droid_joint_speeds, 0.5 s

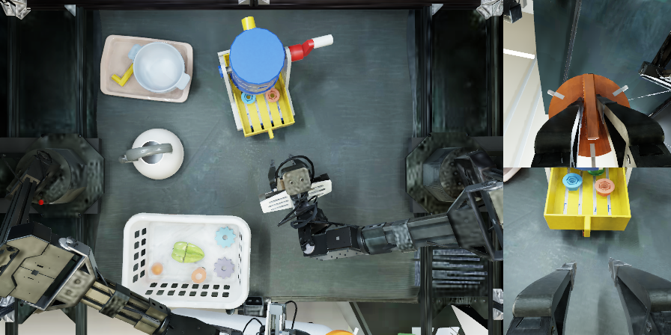R joints 20 19 21 121 -71 -55, 32 -60 91, 77 23 -59, 29 -96 1, 32. L joints -38 33 -8 132 56 28, -293 -115 317, 2 -96 29, 96 -6 -26, 12. Camera 8 16 870, 1 -1 -100, 0 -100 1

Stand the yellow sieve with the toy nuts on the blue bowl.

[-0.01, 0.00, 0.00, 0.00, 0.01, -0.01, 0.47, 0.00, 0.00, 0.00, 0.00, 0.00, 0.00, 1.00]
